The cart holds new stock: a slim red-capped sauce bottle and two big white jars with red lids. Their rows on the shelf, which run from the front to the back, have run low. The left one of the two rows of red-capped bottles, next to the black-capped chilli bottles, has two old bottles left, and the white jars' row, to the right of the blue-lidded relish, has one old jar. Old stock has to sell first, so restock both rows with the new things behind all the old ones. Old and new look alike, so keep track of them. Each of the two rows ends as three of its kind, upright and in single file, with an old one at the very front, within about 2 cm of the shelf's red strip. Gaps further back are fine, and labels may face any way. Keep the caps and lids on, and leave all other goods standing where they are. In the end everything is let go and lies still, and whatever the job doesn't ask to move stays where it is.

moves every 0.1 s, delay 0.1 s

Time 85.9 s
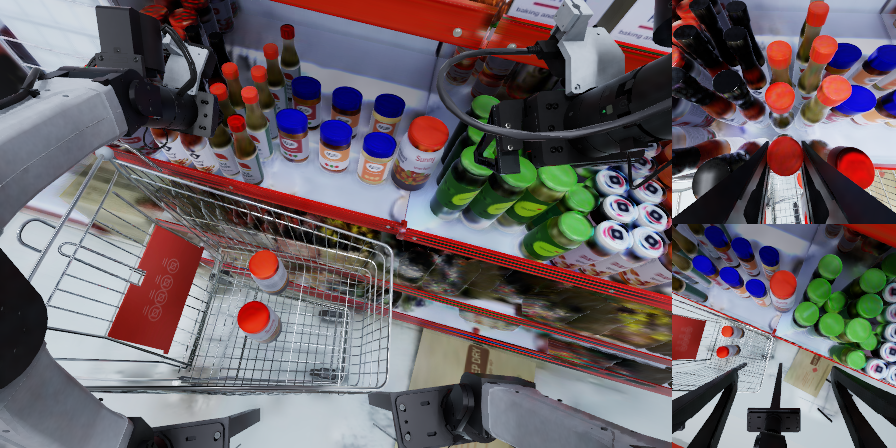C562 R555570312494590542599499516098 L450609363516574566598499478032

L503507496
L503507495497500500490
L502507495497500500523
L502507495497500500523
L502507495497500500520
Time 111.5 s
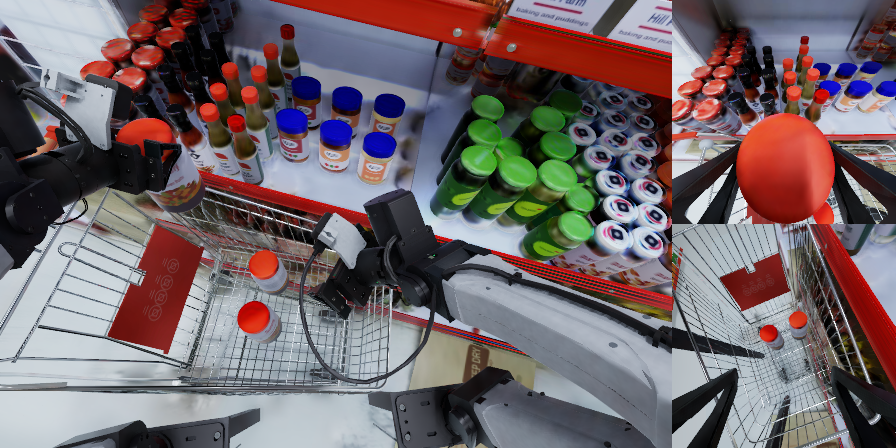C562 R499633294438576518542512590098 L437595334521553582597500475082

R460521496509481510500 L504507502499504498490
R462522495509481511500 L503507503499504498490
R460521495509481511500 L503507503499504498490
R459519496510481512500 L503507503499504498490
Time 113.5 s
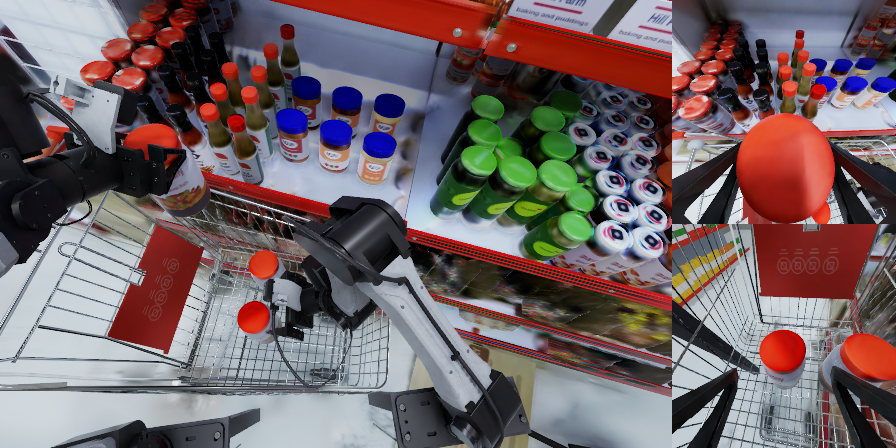C562 R472688288419558495496504600098 L438598334526555580596497471082

R500512495499499503500 L500496501
R500510494498499503500 L500496501
R501511494498498502500 L499496501
R502511493497498501500 L499496501
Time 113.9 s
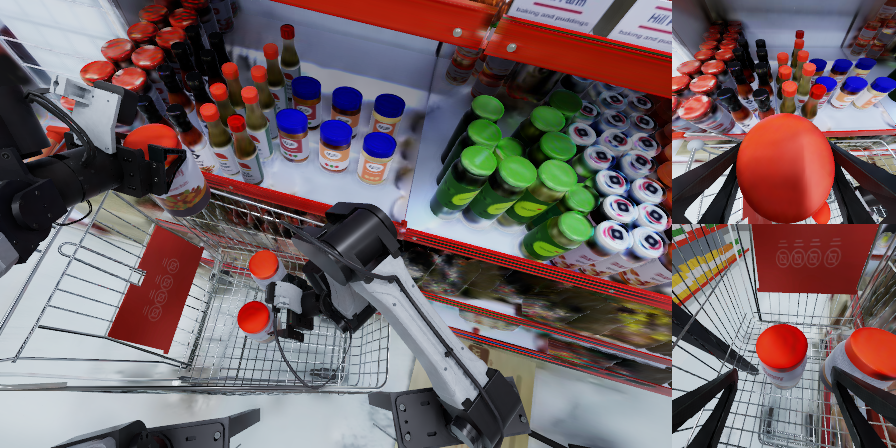C562 R472692288418557495497504600098 L438598334526555580596497471082

R503510493497499501500 L499496501
R504511492497499501500 L500496502
R504510491497499501500 L500496502
R503508492497499501500 L500497501
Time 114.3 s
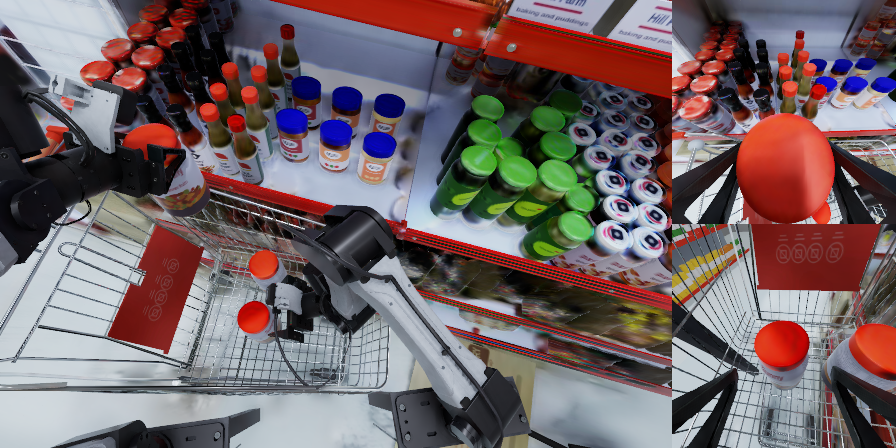C562 R472694288418557495497504600098 L438597334526554580596497471082

R502504493 L500498501
R501502494
R502503493
R502503493498498500500
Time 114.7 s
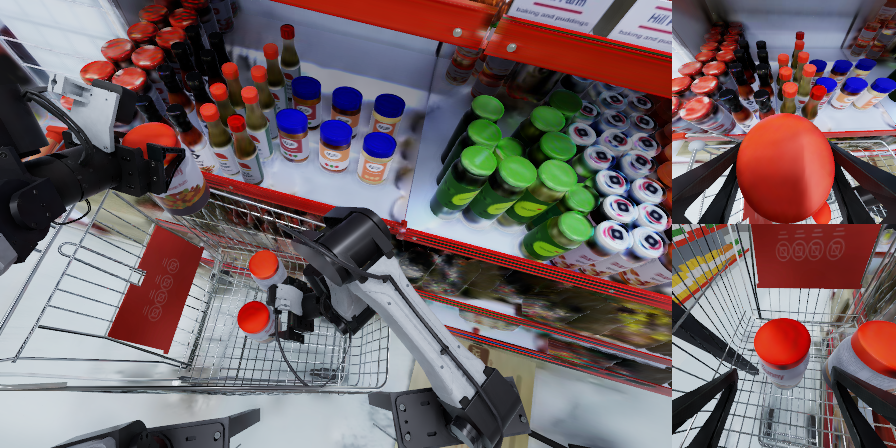C562 R472695288418557495497504600098 L438597334526554580596497471082

R502503493 L501498501
R502503493
R503503493497499500500
R503503493497499500500
R503503494
R503503494
R503503494
R503503494
R502503493
R502503494
R503503495
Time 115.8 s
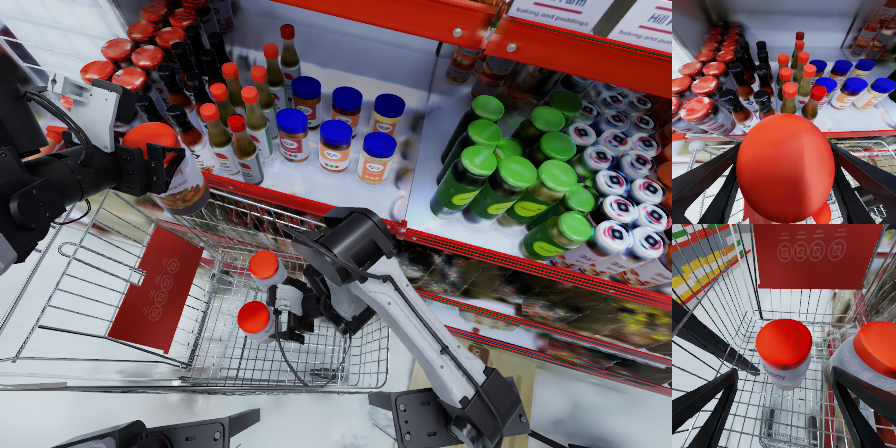C562 R472695287418557494496505600098 L438597334526554580596498471082

R502502497
R502503497
R502503496
R502503497
R502502497
R502502497
R502502497
R501502497
R502502497
R493507499500500500500
R484512500502501500500
R478514499
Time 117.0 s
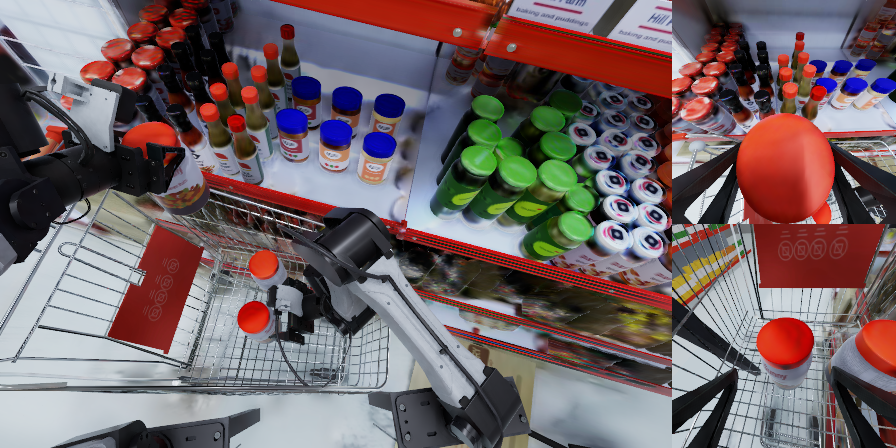C562 R471696287418556493496505600098 L438597334526554580596498471082

R477511499502501501500
R482507501502502501500
R485505504502503501500
R488505504502503501500
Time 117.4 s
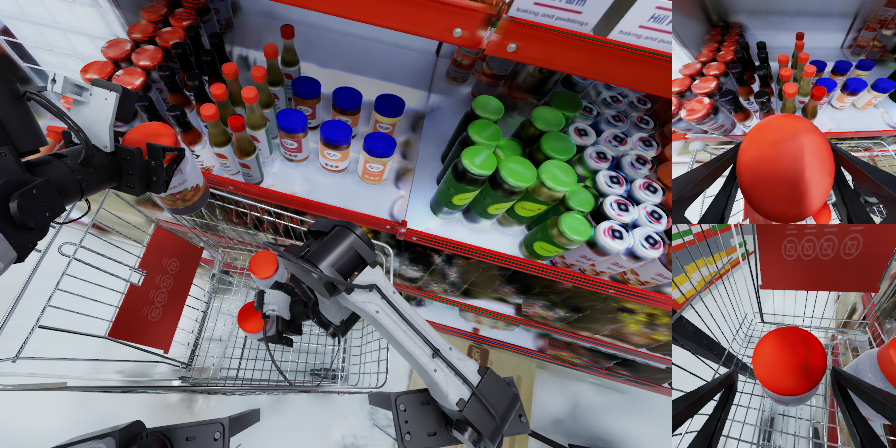C562 R464699286417555492494504600098 L438597334526554580596498471082

R489505503502503501500
R490504503502502501500
R494503502
R493502503
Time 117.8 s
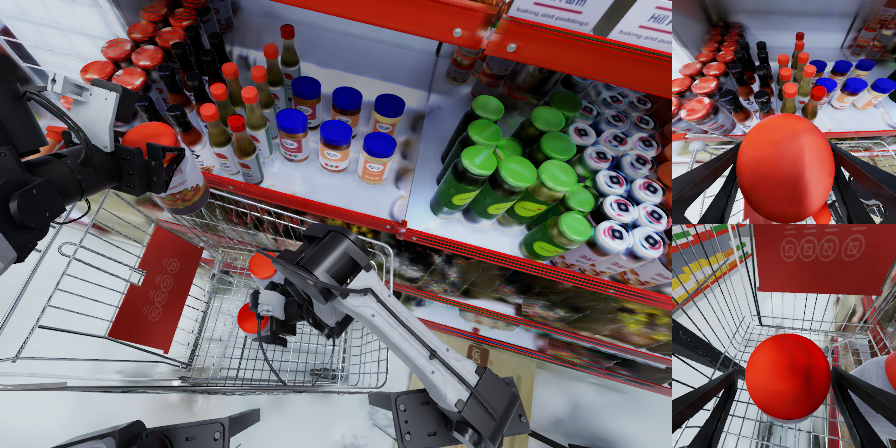C562 R461700286416554493494503600098 L438597334526554580596498471082

R492503502
R492503502502502501500
R495503501
R499503501
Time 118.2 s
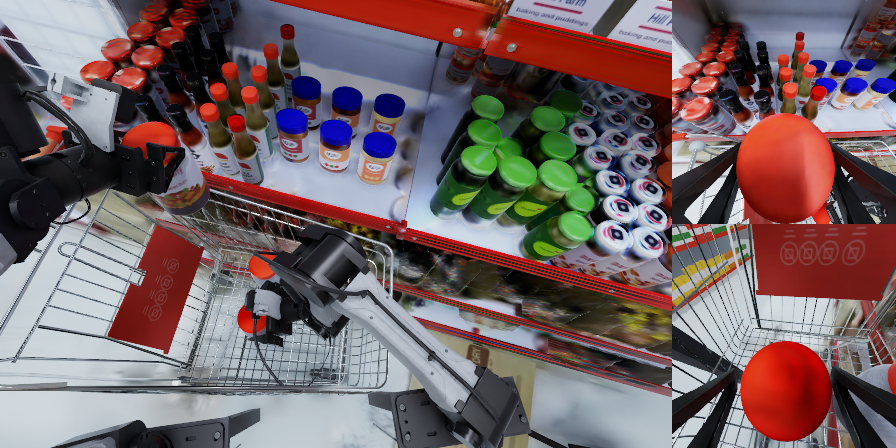C562 R458700286416553493494503600098 L438597334526554580596498471082

R500502502
R499501502
R499501502
R499501502
R499501502
R499501502
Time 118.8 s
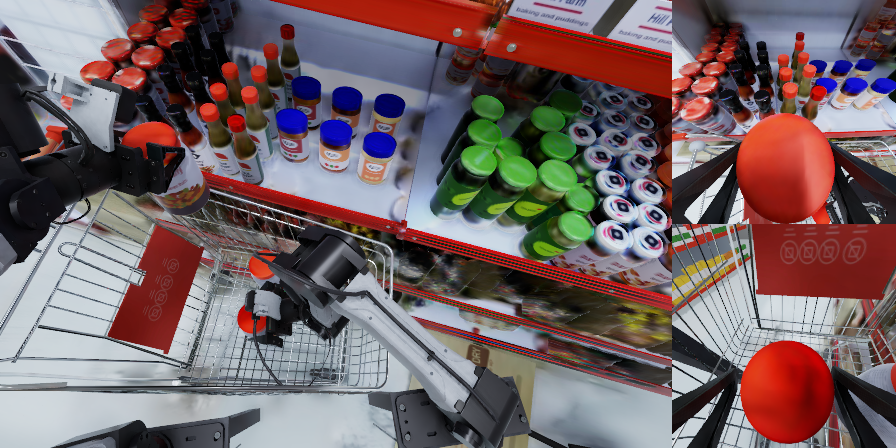C562 R458701286416553493494503600098 L438597334526554580596498471082

R499501502
hold
hold
hold
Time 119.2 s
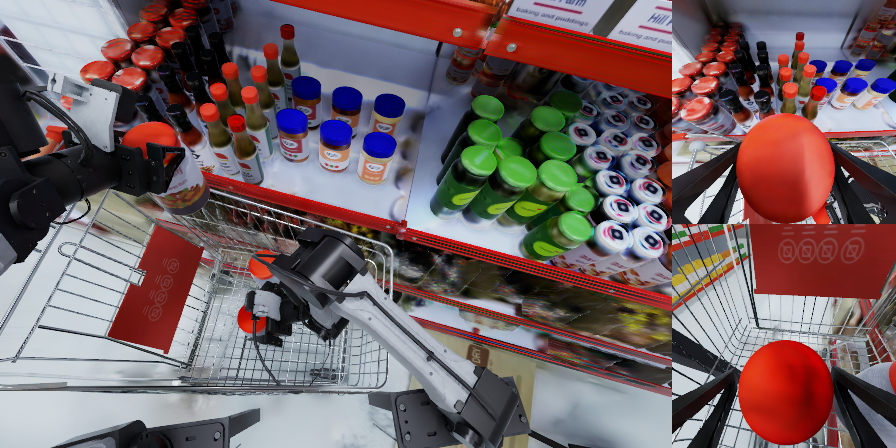C562 R458701286416553495495502600098 L438597334526554580596498471082

hold
hold
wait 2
R500500500500500500460
R500500499500500500460
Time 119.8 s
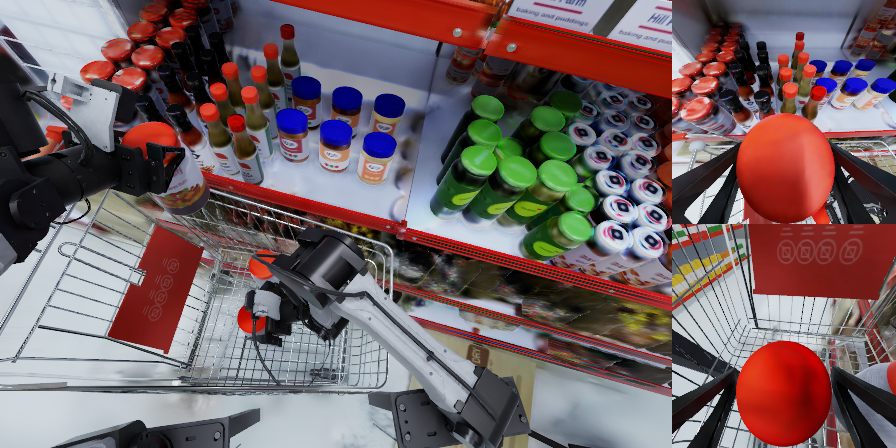C562 R458701287415553496496501600089 L438597334526554580596498471082

R500501499500500500460
R500500500500500500460
R500500500500499500460
R500500499500499500460
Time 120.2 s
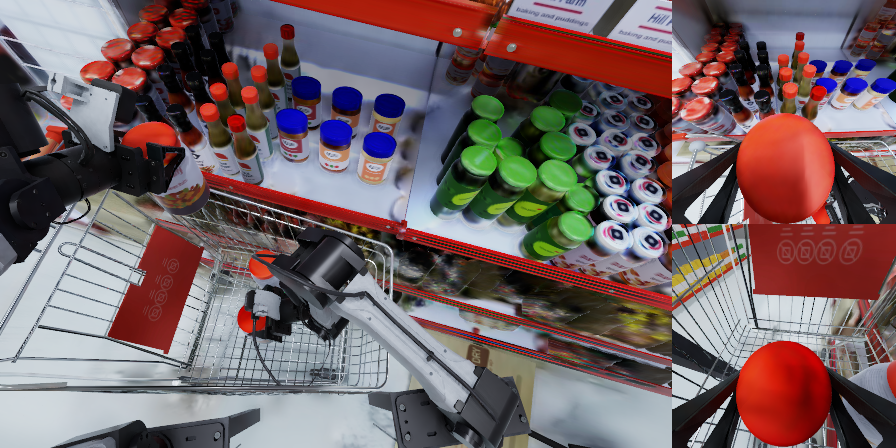C562 R458701287415553496496501600079 L438597334526554580596498471082

R495492502502499503490
R490483504504497507490
R485474506506496510490
R480466508507496513490
R481466508507496513490
R481466508507496513490
R481466508507496513490
R481467508507496513490
R481466508507496513490
R481467508507496513490
R481467508507496513490
R481467508507496513490
R481467508507496513490
R481467508507496513490
R481467508507496513490
R482468508507496512490
R483470509507497511490
R485474509507498510490
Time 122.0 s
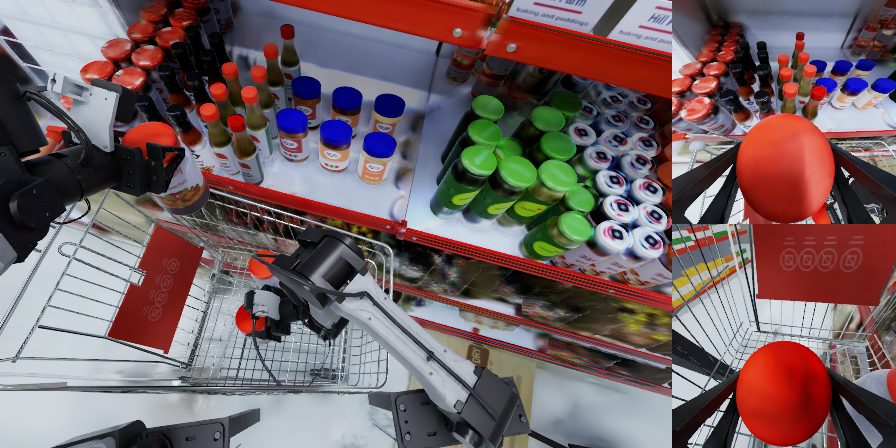C562 R457699286414550494494501600079 L438597334525554580596498471082

R486477510506499508490
R488479510506499507490
R488480509506499507490
R488480509506499507490
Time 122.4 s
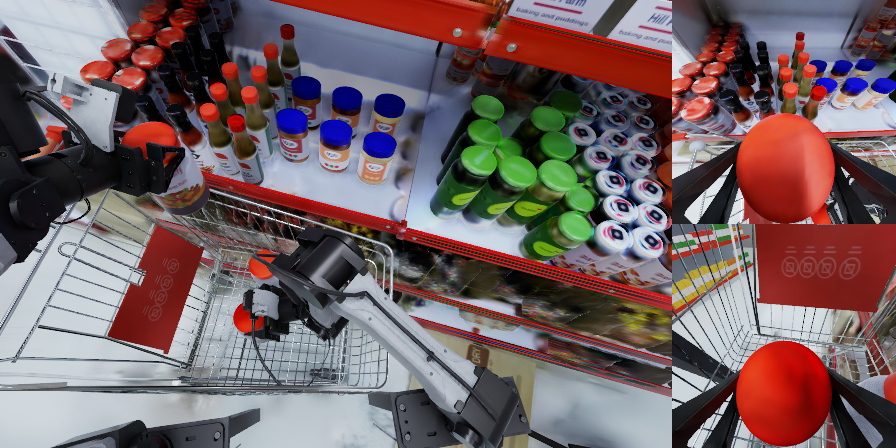C562 R456698286413549494493500600079 L438597334525554580596498471082

R490467505504499505490
R491453500502499503490
R492437500503502503490
R491429504504504505490
R493434511506509507490
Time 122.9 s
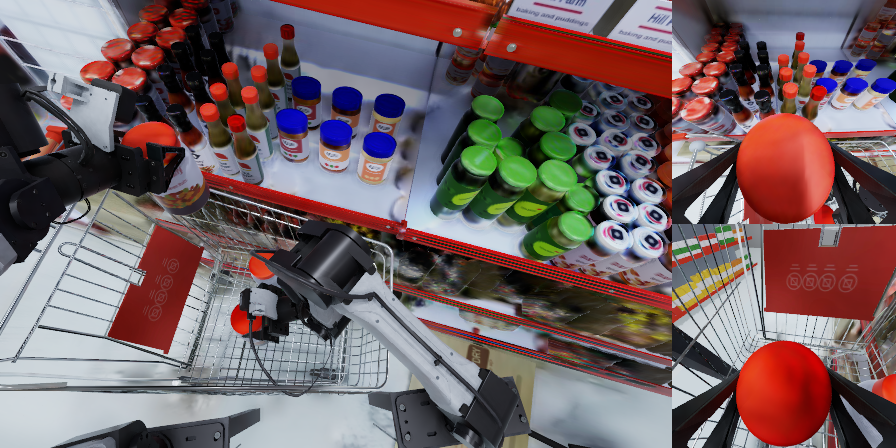C562 R456687284413549492492502600079 L438597334525554580596498471082

R498443517507513507490
R502450520507516506490
R502451521507518507490
R506442523506522505490
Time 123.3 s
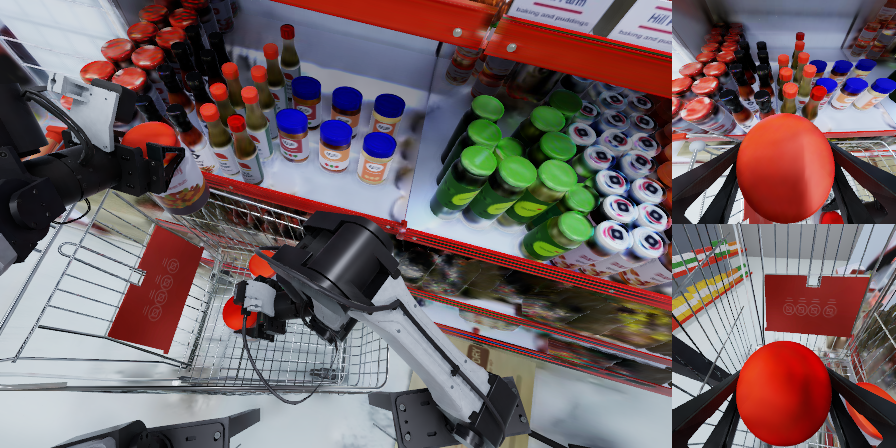C562 R457673284412547499499500600079 L438597334525554580596498471082

R509432525506526505490
R511419529507529506490
R512414533507531508490
R514416534507533508490
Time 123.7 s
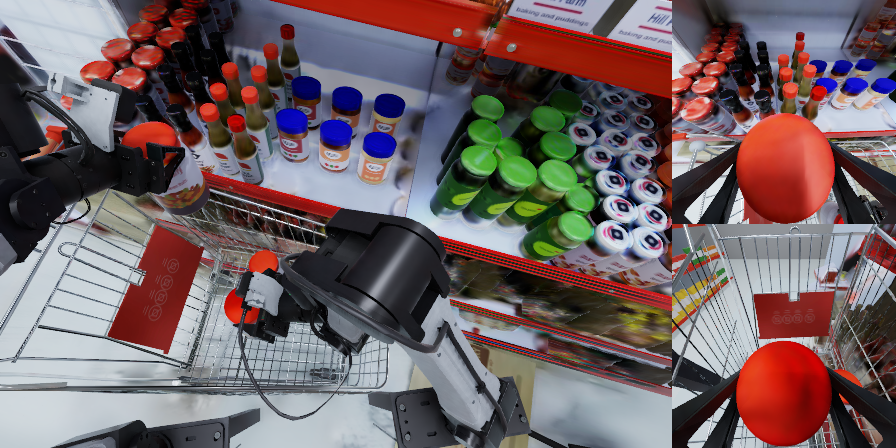C562 R461655285413547515517500599079 L438597334525554580596498471082

R518420533506534506490
R522425532504535504490
R526428532502535503490
R527440532502533503490
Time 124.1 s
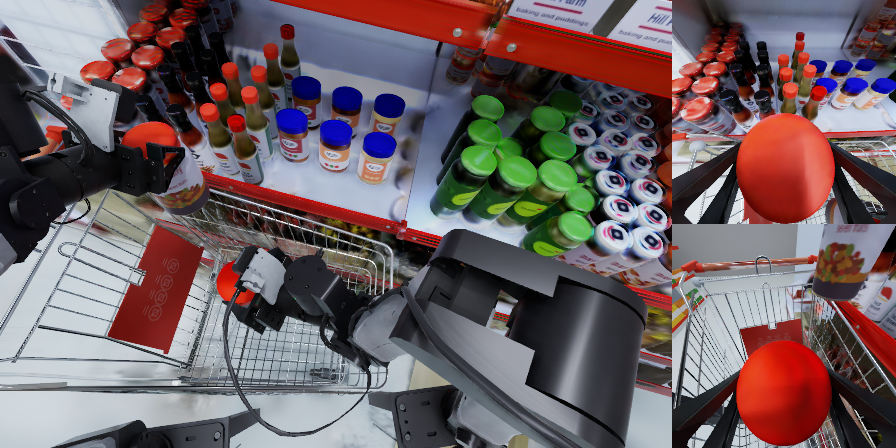C562 R464630289416540537539499592079 L438597334525554580596498471082

R528452531502530502490
R527462531502528501490
R525463530503526501490
R532453533504530503490
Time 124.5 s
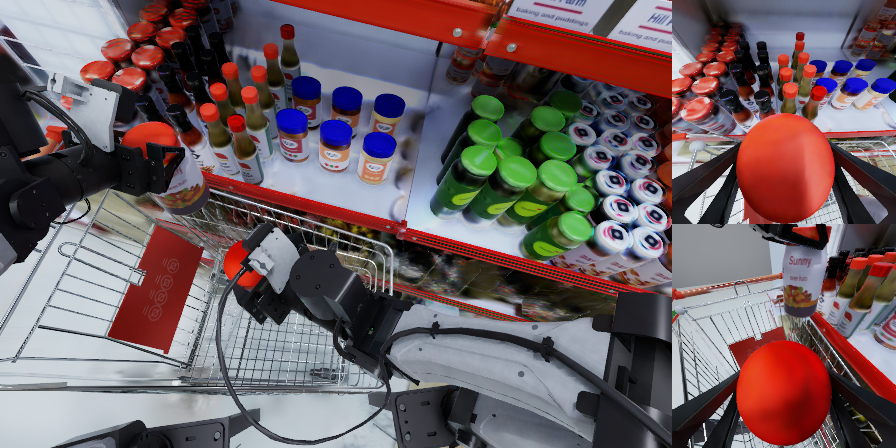C562 R471618293425541551556500583079 L438597334525554580596498471082

R538440536506534505490
R529441535508529507490
R527444536510527508490
R528452535509526507490
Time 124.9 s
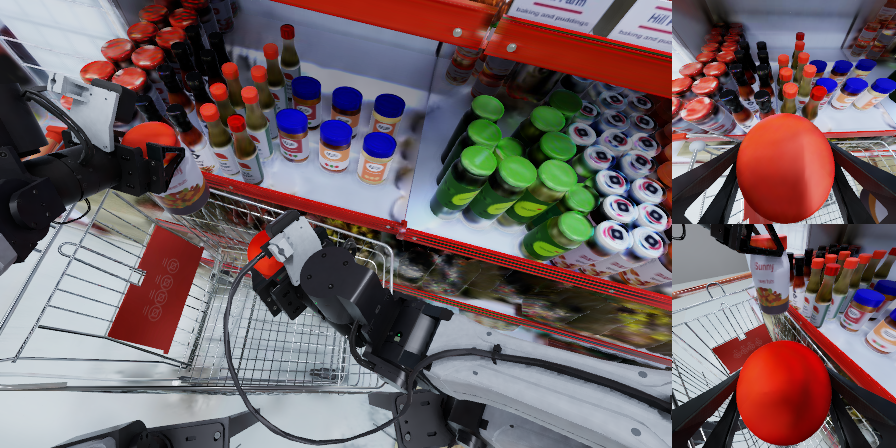C562 R480611296436545563570500571079 L438597334525554580596498471082

R533457534508526505490
R538455535508528505490
R543449537510530506490
R546444538511531506490
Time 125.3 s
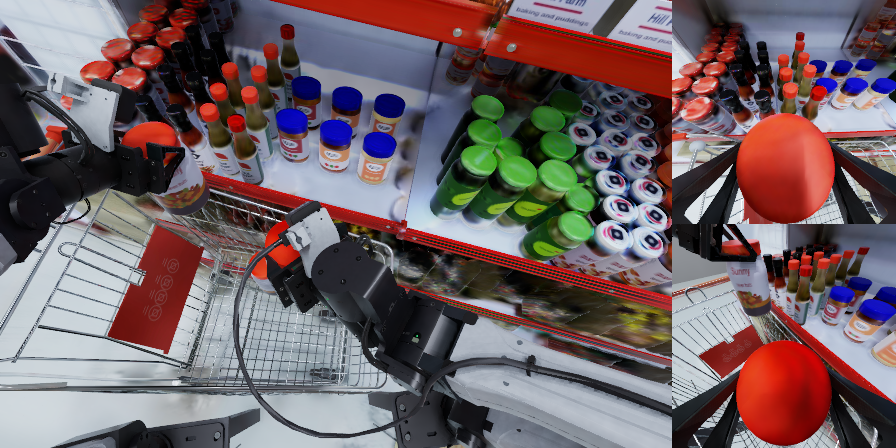C562 R487609299445547569579500562079 L438597334525554580596498471082

R547443536511531506490
R549443536511532505490
R552445534511532504490
R552448532510531504490
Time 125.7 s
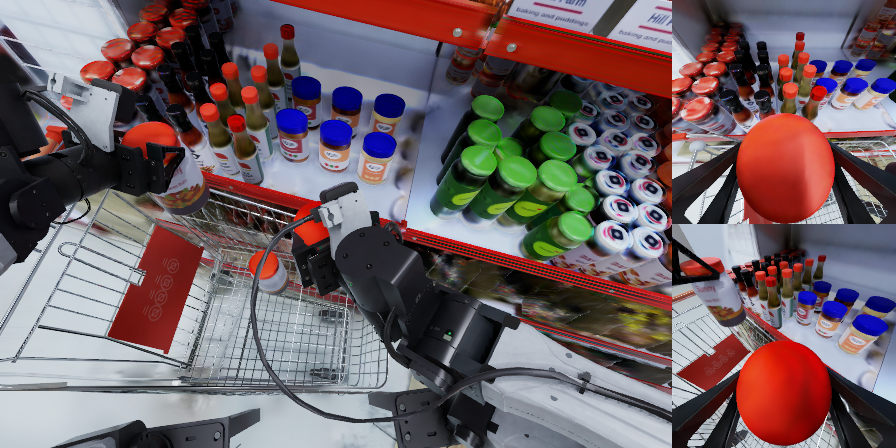C562 R498603304458546578588500547079 L438597334525554580596498471082

R554450532510532503490
R556451533511533502490
R551453532511531502490
R550454538514532502490
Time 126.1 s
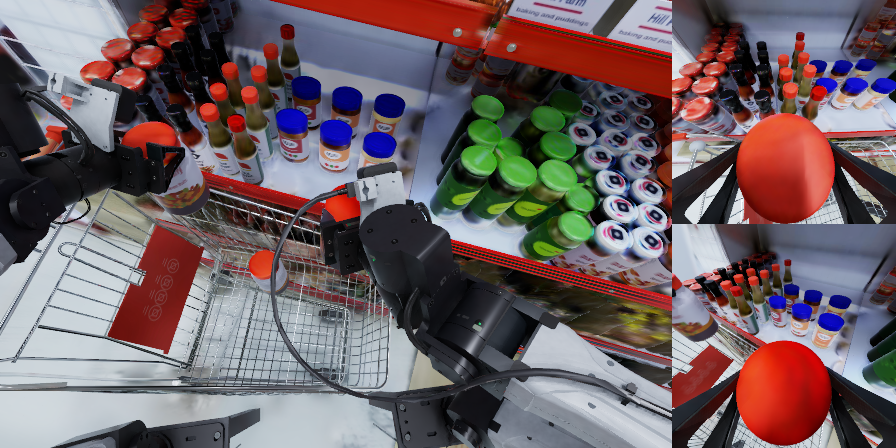C562 R509599310474547584596500529079 L438597334525554580596498471082

R549455543516532502490
R545456544517530502490
R545458546519531502490
R545455547520531502490
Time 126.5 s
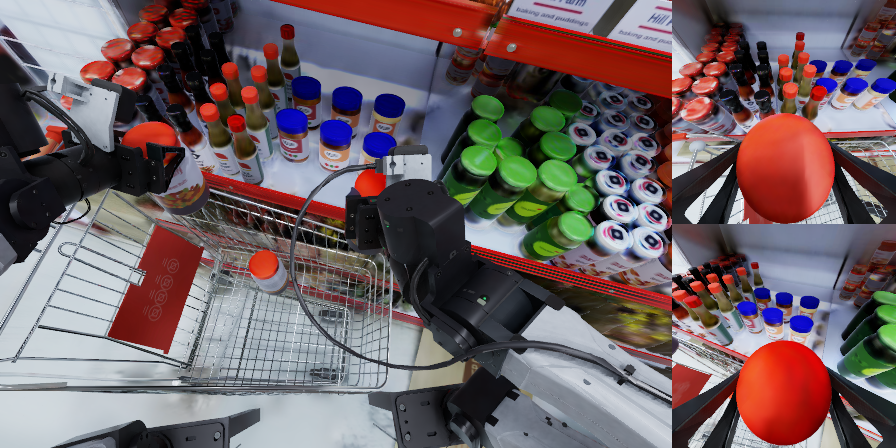C562 R520599318491548588599498511079 L438597334525554580596498471082

R544453545521530502490
R547452545522531502490
R549451545522532502490
R540450537521527501490
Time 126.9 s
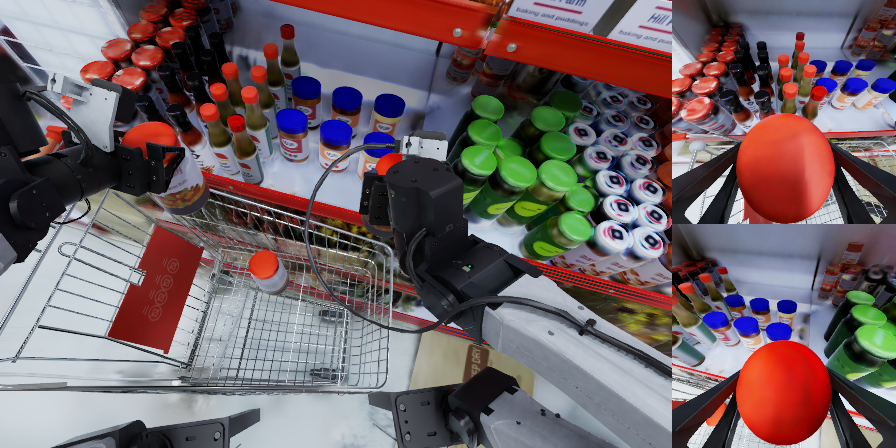C562 R529601328506545589600497495079 L438597334525554580596498471082

R538450533521526501490
R540451534521527501490
R546454541521531501490
R548456540520532500490
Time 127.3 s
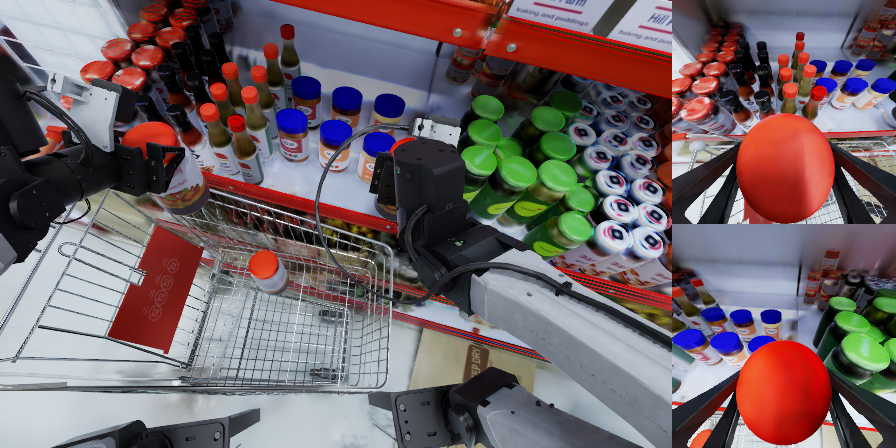C562 R535600336517541589598497482079 L438597334525554580596498471082

R547458542520531500490
R543459543519529500490
R537458539519525500490
R535460540518524499490
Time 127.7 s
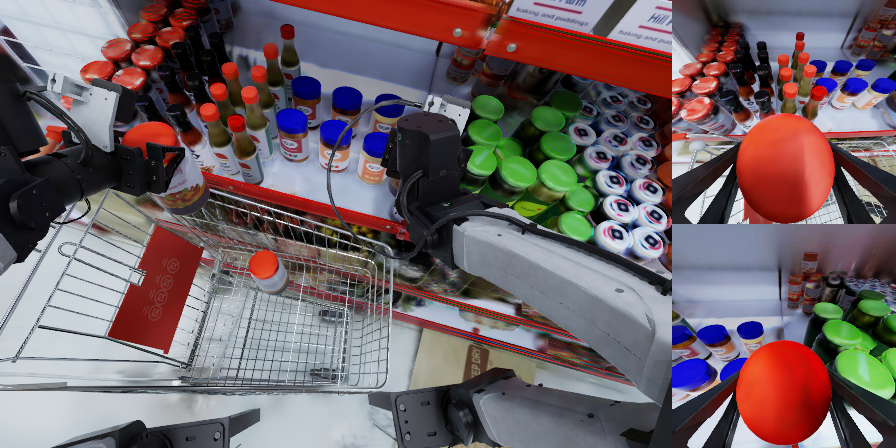C562 R543602347531539586594497467079 L438597334525554580596498471082

R535462541517524499490
R533463537517524498490
R534466538515524498490
R536469538514525497490
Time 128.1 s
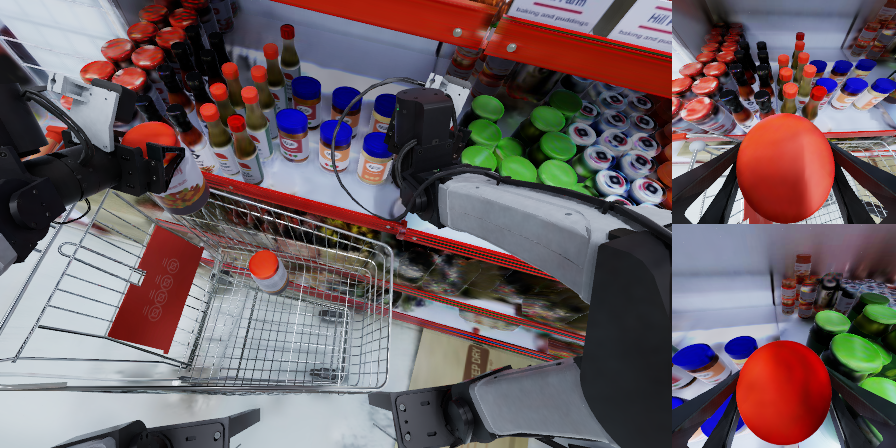C562 R546603359538538584592498460079 L438597334525554580596498471082

R535469532513524497490
R536473533511523496490
R537477533509523495490
R535476527509521495490
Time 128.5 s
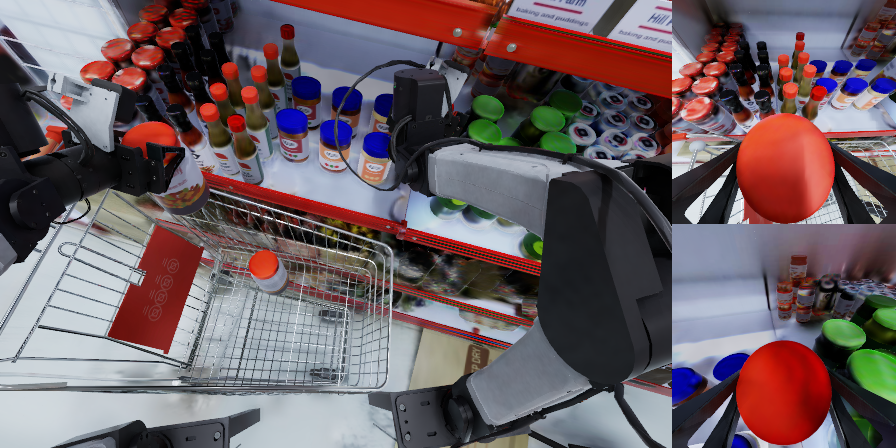C562 R549604370544537582589499453079 L438597334525554580596498471082

R532477530509517495490
R529477532508513494490
R526475530508512494490
R526476535509511495490
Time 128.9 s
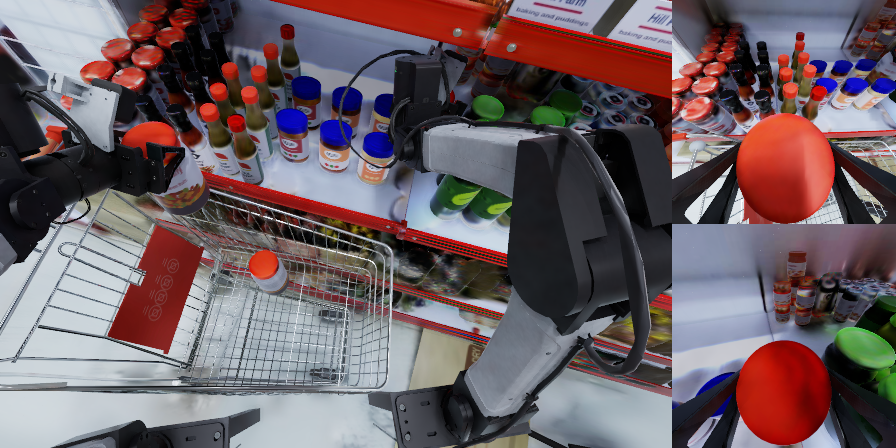C562 R552607380547538580587498450079 L438597334525554580596498471082

R527477535508511495490
R526482530505512498490
R525487519502513501490
R523488507501513502490
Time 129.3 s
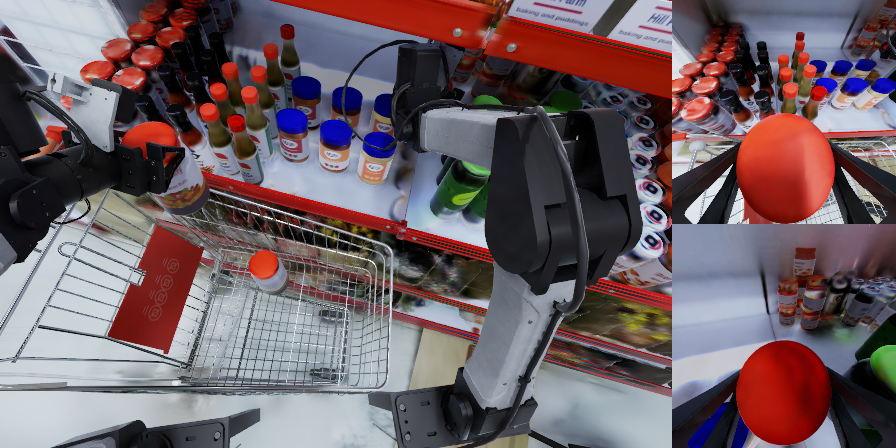C562 R554610390546539580587499451079 L438597334525554580596498471082

R521488502500513501490
R518496499499511499490
R516501498498510497490
R515504498498509495490
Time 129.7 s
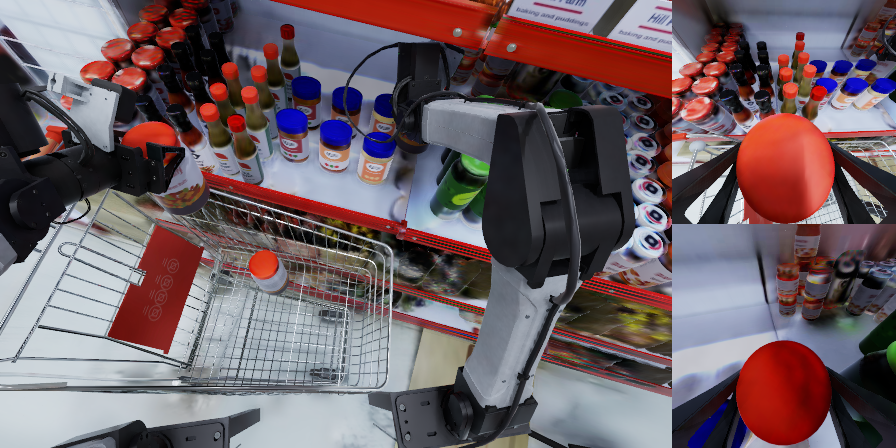C562 R554613390544547577587500451079 L438597334525554580596498471082

R516503498498509495490
R515509496496509495490
R514513495495508495490
R513517494493508495490
R513520493492508495490
R513522492492507495490
R514525491491507494490
R513528490490507494490
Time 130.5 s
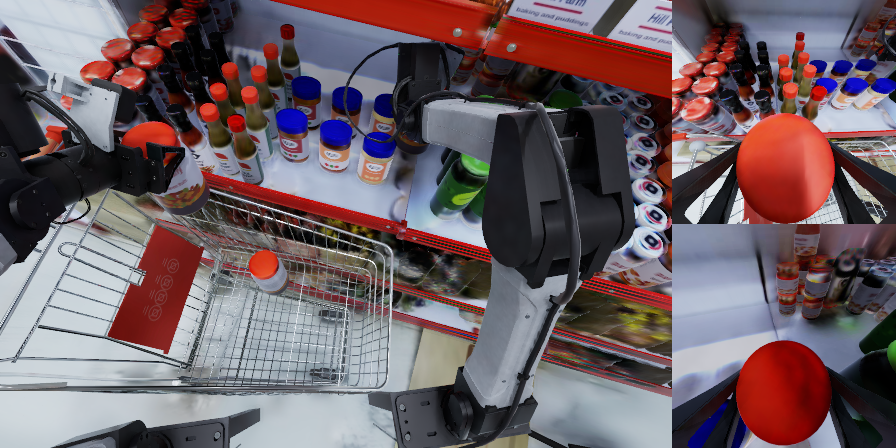C562 R554613390544548576587500450079 L438597334525554580596498471082

R512531489489506494490
R512531489488506494490
R512531489489506494490
R513531489489506494490
R513531489489506494490
R513531489489507494490
R513531489489507494490
R513531489489507494490
R513531489489506494490
R512531489489506494490
R512531489489506494490
R513531489489507494490
R513531489489507494490
R513531489489506494490
R512531489489506494490
R512531489489506494490
R513531489489507494490
R513531489489507494490
R513531489489506494490
R512531489489506494490
R512531489489506494490
R513531489489507494490
R513531489489507494490
R513531489489506494490
R512531489489506494490
R512531489489506494490
R513531489489507494490
R513531489489507494516
R513531489489506494516
R513531489489506494514
R514533487487507493500
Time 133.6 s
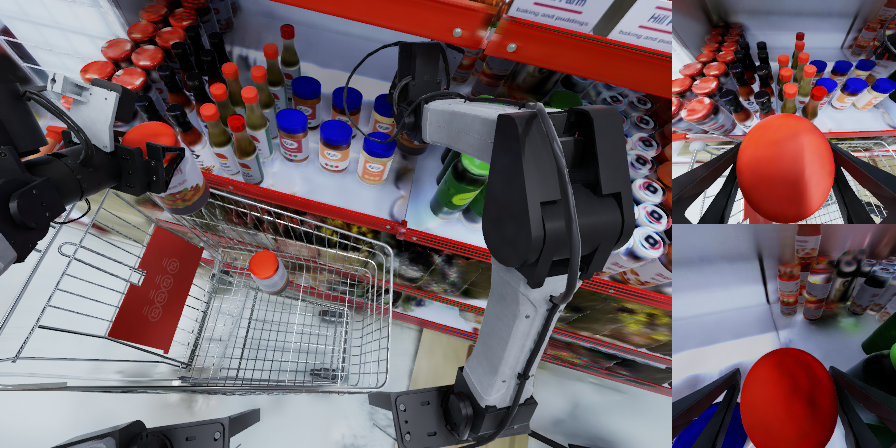C562 R553613390542547578587502451093 L438597334525554580596498471082

R515535486486507493500
R515535485486508493500
R510533471484508491500
R505529458483509488500
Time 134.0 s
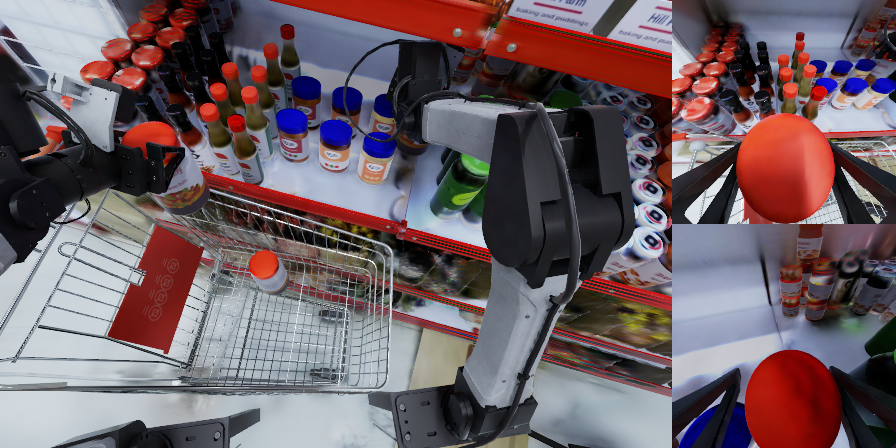C562 R553612391542546578587503452093 L438597334525554580596498471082

R505529453482509488500
R503522447484509488500
R504517446485509489500
R504516440486509488500
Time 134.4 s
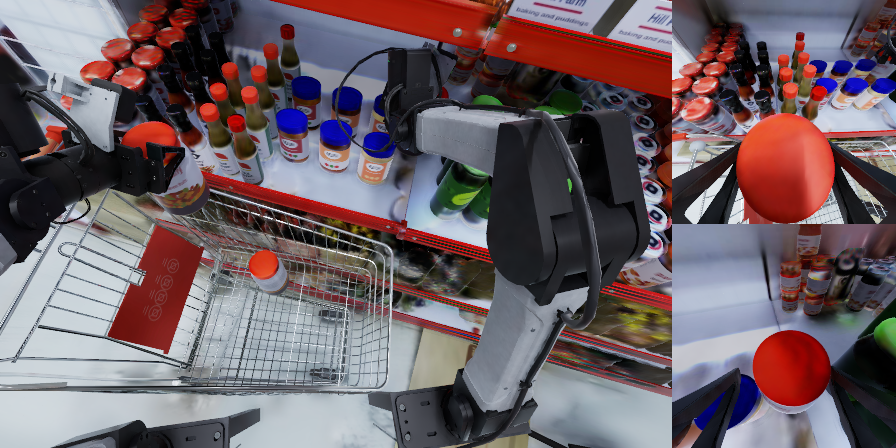C562 R548612383542547577588500452093 L438597334525554580596498471082

R506514438486510488500
R512517443486511487500
R514516443486511487500
R515516441486511486500
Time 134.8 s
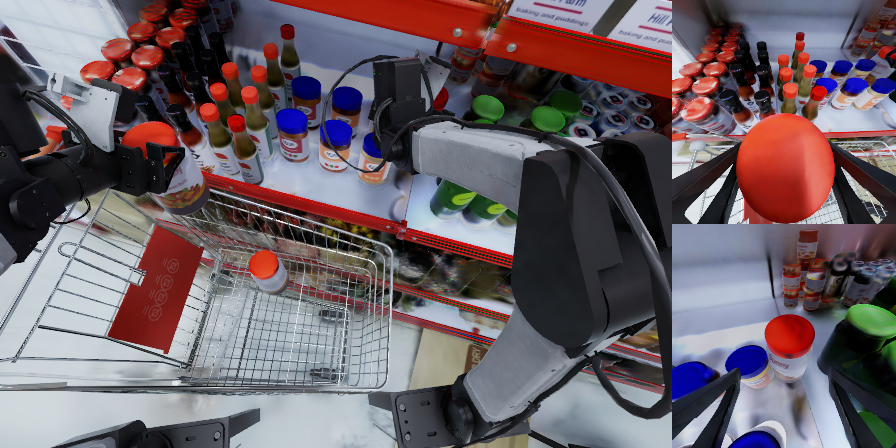C562 R542607371541547579588501453093 L438597334525554580596498471082

R516518443485511486500
R516513443486511486500
R517510443487511485500
R518510440486511484500
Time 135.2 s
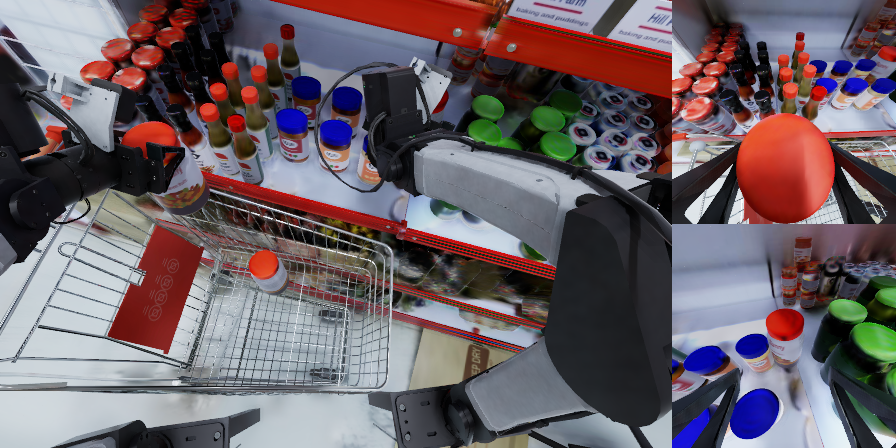C562 R538603360540546579588503453093 L438597334525554580596498471082

R517508440486511483500
R518506440487511483500
R519508440486511482500
R514517441485507480500
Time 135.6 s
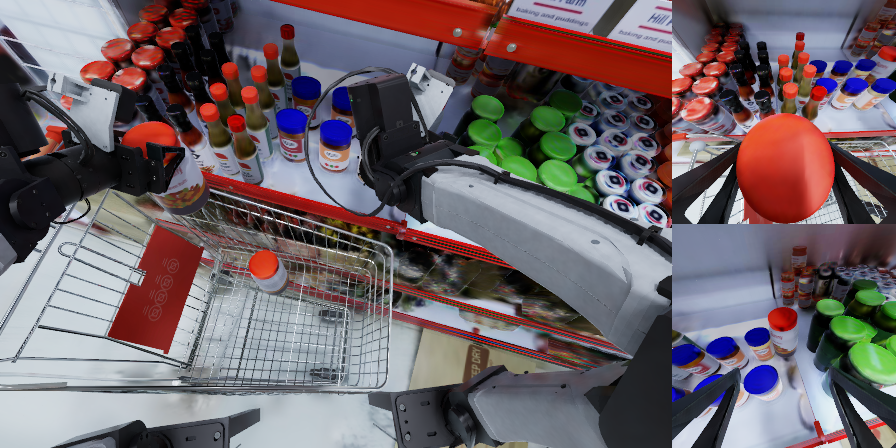C562 R534596348539545580589504454093 L438597334525554580596498471082

R508525444485504479500
R509532452484503478500
R508539464484502479500
R507542474486500479500
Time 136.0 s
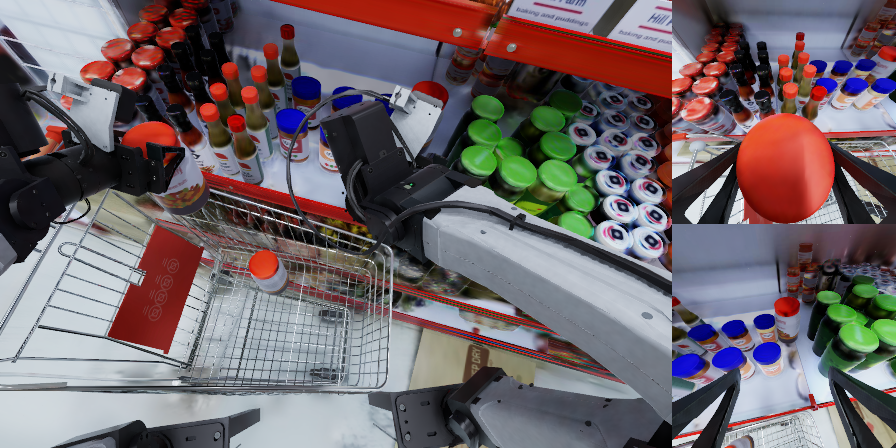C562 R527596336534547581592502460093 L438597334525554580596498471082

R503546478486498480500
R498549480486495480500
R493552482486494480500
R491556481486492479500
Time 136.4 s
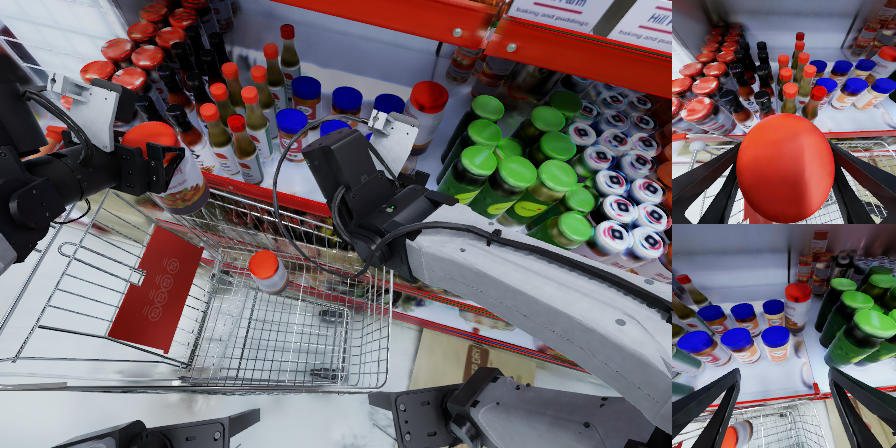C562 R520602332528549582595500468093 L438597334525554580596498471082

R492557480487493479500
R494556480487492479500
R494555481488492479500
R496554482489492479500
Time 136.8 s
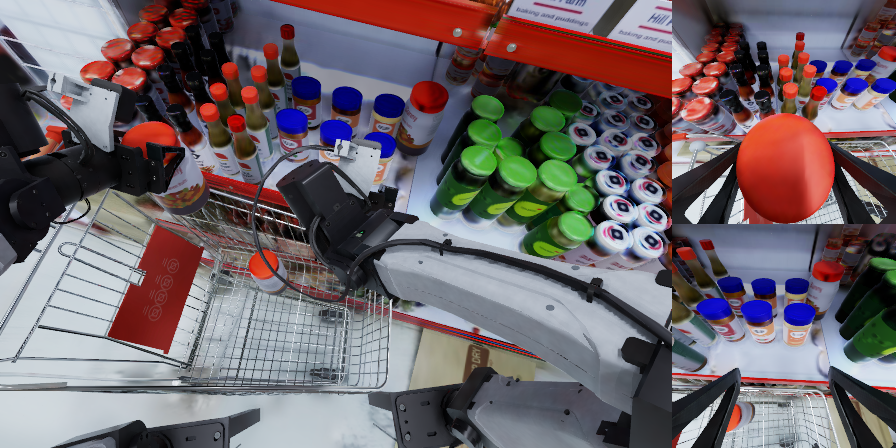C562 R509613329517553583598497482093 L438597334525554580596498471082

R496556481489492479500
R496557481489492479500
R497556482490492479500
R497557482490492479500
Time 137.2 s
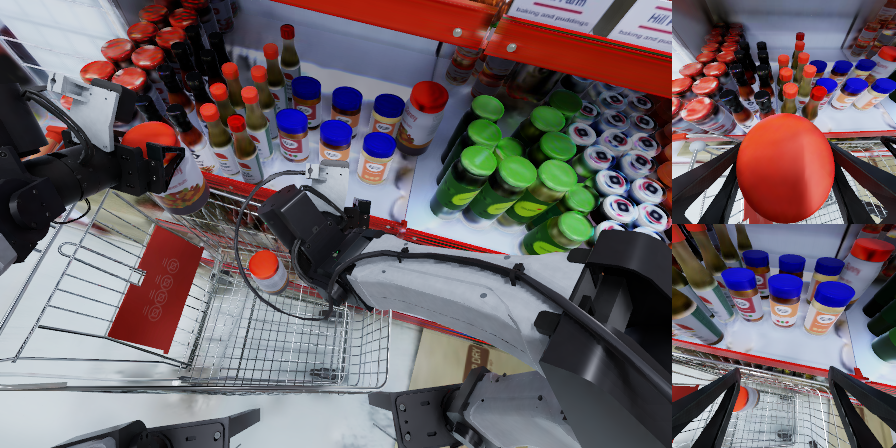C562 R499623326506557582600494497093 L438597334525554580596498471082

R497557482491492479500
R498556483491492479500
R497555484492492479500
R496554486493491480500
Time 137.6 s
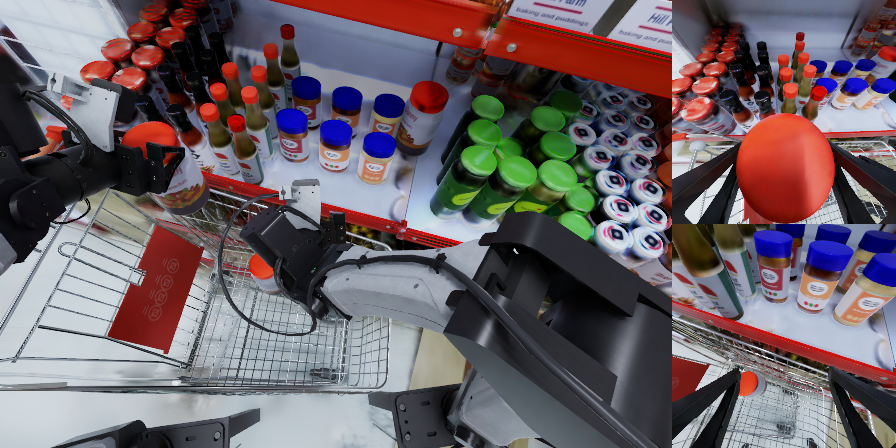C562 R489633322496560580599493511093 L438597334525554580596498471082

R494552488493491481500
R493552488494491481500
R493553488494491481500
R496556487494491480500
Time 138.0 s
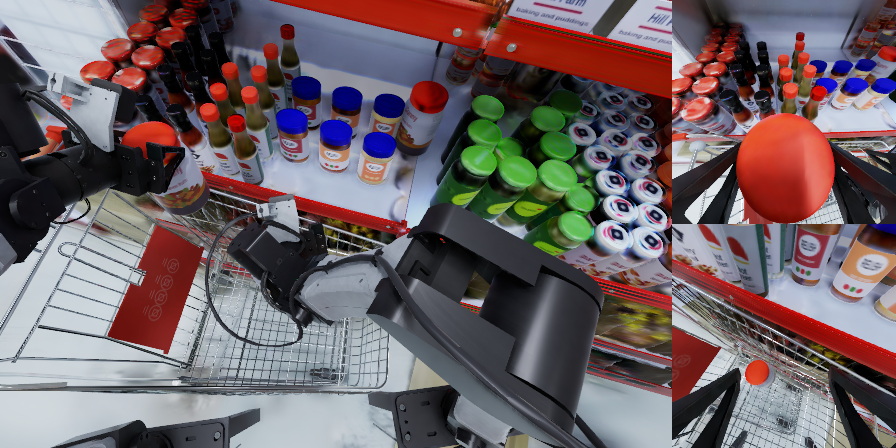C562 R478642319486563576597492525093 L438597334525554580596498471082

R501561487493490480500
R505564487493490480500
R507566488493489480500
R511569489497494481500
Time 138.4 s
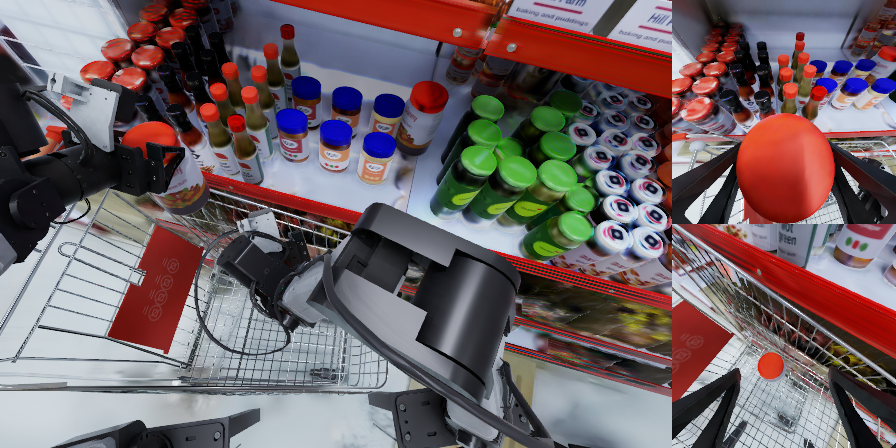C562 R469653316476567570592492539093 L438597334525554580596498471082

R515570491501500482500
R521567493504504483500
R524567495504505484500
R527563498505506486500
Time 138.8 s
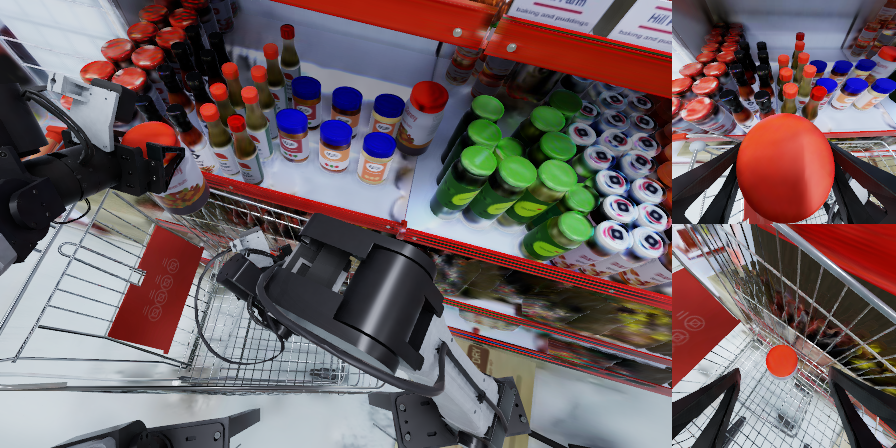C562 R464668313471568568588492546093 L438597334525554580596498471082

R528561500504506487500
R532549499503506486500
R533546498503505486500
R531543498502505486500
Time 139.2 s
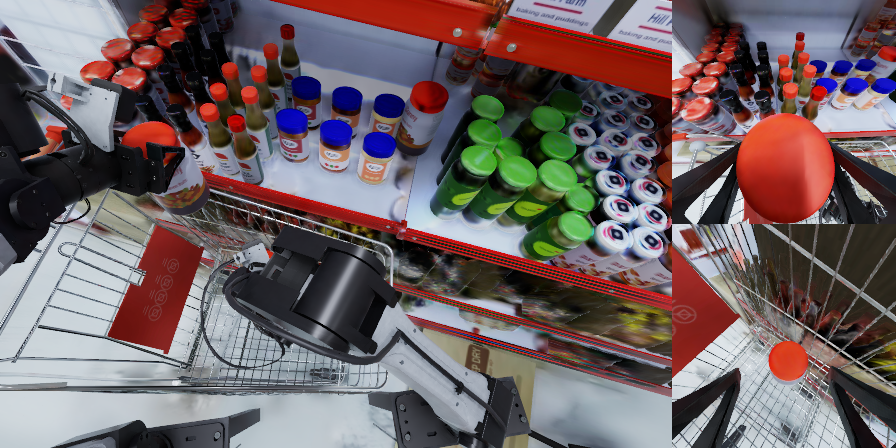C562 R461678313468564569588494546093 L438597334525554580596498471082

R532548497501505485500
R535550495500505483500
R536549494499504482500
R537543493499504482500
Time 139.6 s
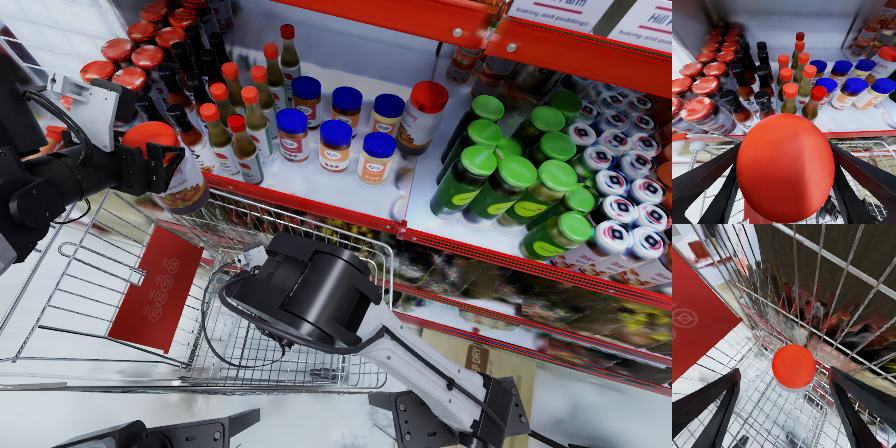C562 R459682314465561571589497546093 L438597334525554580596498471082

R536542493499504482500
R536542493498504482500
R536545493498504482500
R536547492497504482500
